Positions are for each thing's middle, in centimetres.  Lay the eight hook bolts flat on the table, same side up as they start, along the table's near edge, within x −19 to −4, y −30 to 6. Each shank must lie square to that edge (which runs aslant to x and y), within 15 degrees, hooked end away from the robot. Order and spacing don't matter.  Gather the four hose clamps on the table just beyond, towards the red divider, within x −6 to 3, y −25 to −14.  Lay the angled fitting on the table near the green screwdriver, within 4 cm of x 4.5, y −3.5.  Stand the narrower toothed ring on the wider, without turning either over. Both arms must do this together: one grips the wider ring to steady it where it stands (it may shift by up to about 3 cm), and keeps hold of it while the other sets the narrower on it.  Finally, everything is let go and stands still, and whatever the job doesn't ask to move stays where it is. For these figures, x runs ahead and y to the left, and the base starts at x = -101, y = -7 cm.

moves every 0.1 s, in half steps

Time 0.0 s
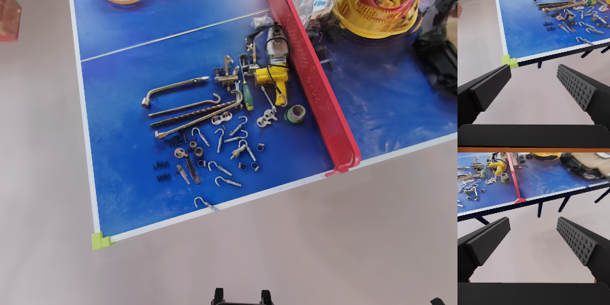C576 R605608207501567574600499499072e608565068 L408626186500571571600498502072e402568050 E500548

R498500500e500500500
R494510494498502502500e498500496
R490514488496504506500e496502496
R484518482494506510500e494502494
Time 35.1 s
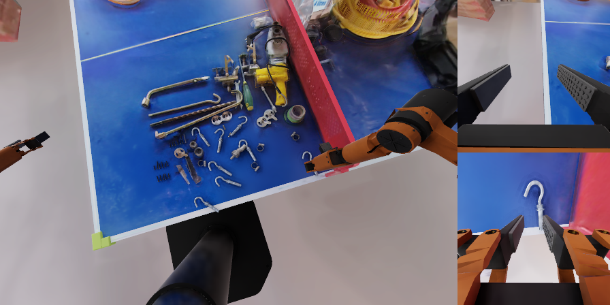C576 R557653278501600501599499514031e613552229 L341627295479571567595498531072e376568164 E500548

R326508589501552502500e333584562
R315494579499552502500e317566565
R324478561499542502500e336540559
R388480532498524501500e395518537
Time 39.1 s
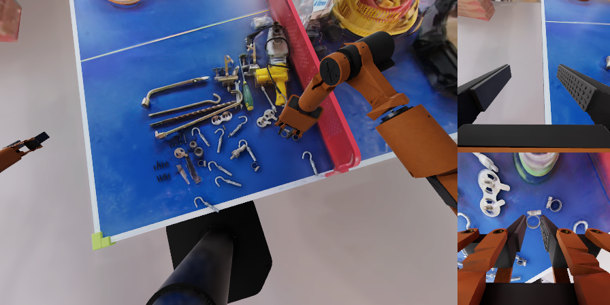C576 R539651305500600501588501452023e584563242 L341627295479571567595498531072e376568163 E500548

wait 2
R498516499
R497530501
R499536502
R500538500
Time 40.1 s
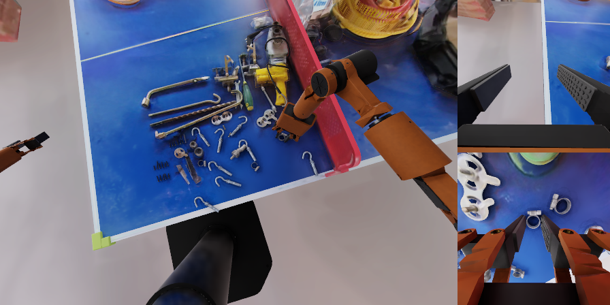C576 R539660305500600501588500453029e582564242 L341627295479571567595498531072e376568163 E500548

R497500501500500500508
hold
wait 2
R500482500
R500466500
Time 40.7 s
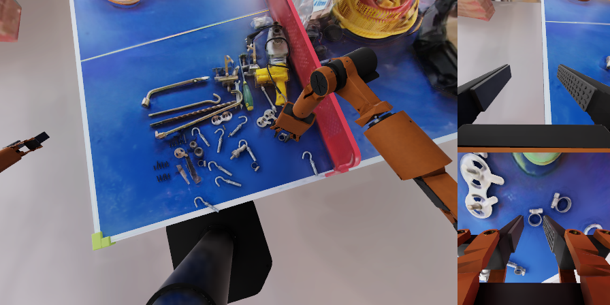C576 R538657305500600501588500453033e582564242 L341627295479571567595498531072e376568163 E500548

R500458500500500500495
R502452501500500500495
R500472500500500500495
R502492501
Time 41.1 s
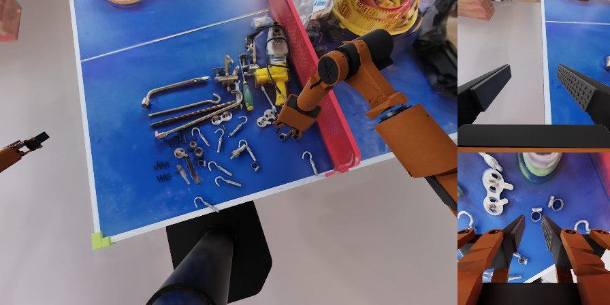C576 R538650305500600501588501453028e583563243 L341627295479571567595498531072e376568163 E500548

hold
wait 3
R477504506500506500500e478502510
R418510521499520502500e427508528
R352508532499530502500e371506546
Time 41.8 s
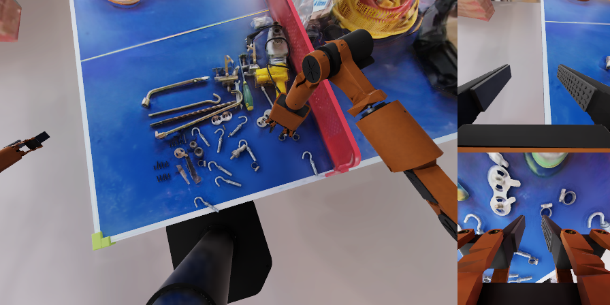C576 R528652307500600500582500443028e574564246 L341627295479571567595498531072e376568164 E500548

R317498532499530502500e344496553
R330488523500524500500e357484544
R385484515502514501500e404484527
R449490503e462492509
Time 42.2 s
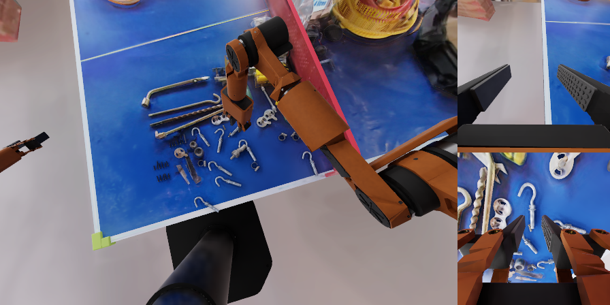C576 R497650312499600501573501431028e549562254 L341627295479571567595498532072e376568163 E500548

R490498499
hold
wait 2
R499520504
R500542506499498497500
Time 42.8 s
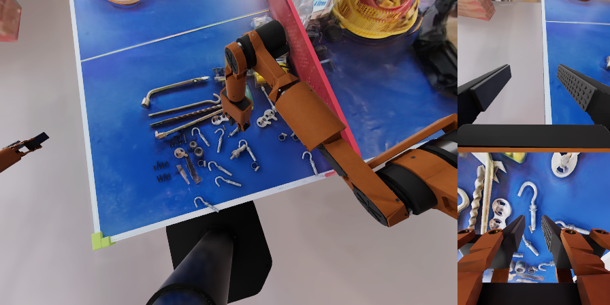C576 R498653312500600500572500431028e548562254 L341627295479571567595498532072e376568163 E500548

R499544504
R499538502
R500522500
R498508499
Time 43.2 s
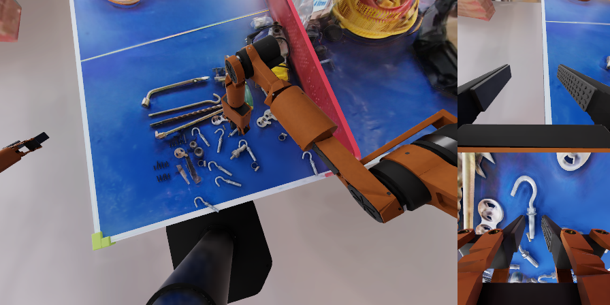C576 R498660312501600500573499431028e546561255 L341627295479571567595498532072e376568163 E500548

R498502499500500500495
R500500500500500500495
R500500500500500500495
R500500500500500500495
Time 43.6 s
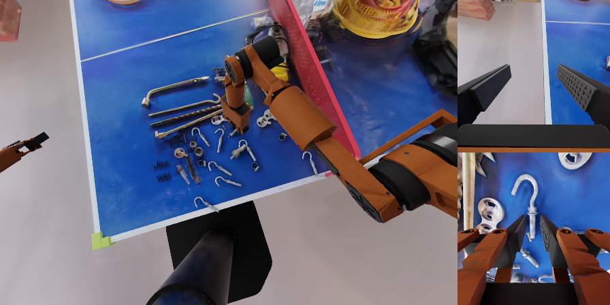C576 R498660312500600500573499431022e546561255 L341627295479571567595498532072e376568163 E500548

R500500500502500501495
R500500500500500500495
R499498502500500500495
R498500499500500500495
